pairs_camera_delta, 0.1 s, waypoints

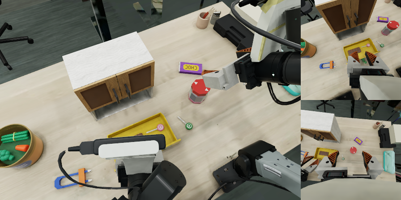R 190 -88 471, -37 -20 91, 84 -49 24, 108. L -34 141 529, -10 -36 93, 99 -3 10, 36. Camera 659, 0 -46 -89

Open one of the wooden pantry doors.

R: position x=-1 y=+1 z=+0 rotation rx=-0.3 ry=-0.2 rz=+0.4 | L: position x=-30 y=-80 z=-26 rotation rx=-5.0 ry=+1.2 rz=-0.7 grip=-3
